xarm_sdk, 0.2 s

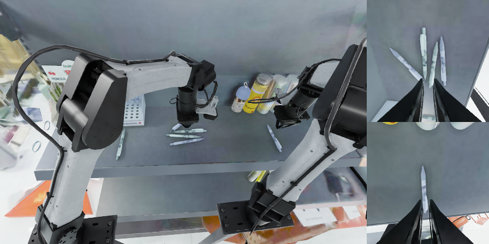R 283 -449 57, 10 -6 -99, -3 -100 6, 15. L 308 -84 74, 10 -6 -99, -99 2 -10, 19. Camera -84 -1 565, 62 -11 -77, -11 -99 5
right.set_servo_cartesian([283.2, -448.5, 56.7, 176.5, -5.7, -1.1])
right.set_gripper_position(129)
left.set_servo_cartesian([308.3, -84.3, 73.9, -174.2, -3.6, -91.6])
left.set_gripper_position(164)

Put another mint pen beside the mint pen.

right.set_servo_cartesian([284.7, -449.8, 59.8, 176.0, -6.1, -1.5])
right.set_gripper_position(127)
left.set_servo_cartesian([305.8, -92.5, 53.2, -175.9, -2.3, -97.7])
left.set_gripper_position(172)
